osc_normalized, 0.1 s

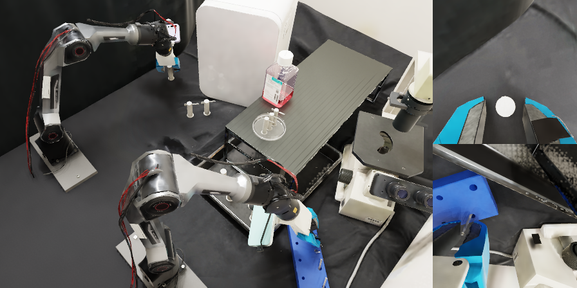R 337 -494 46, 43 -29 -85, 82 51 25, 15. L 500 310 52, 36 40 -84, 75 -66 1, 39. Camera -108 -562 904, 44 44 -79, 71 -71 0

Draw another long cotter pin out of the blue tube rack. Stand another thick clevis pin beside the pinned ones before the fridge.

[0.000, 0.000, 0.000, 0.000, 0.000, 0.000, 0.78, 0.000, 0.000, 0.000, 0.000, 0.000, 0.000, 0.44]
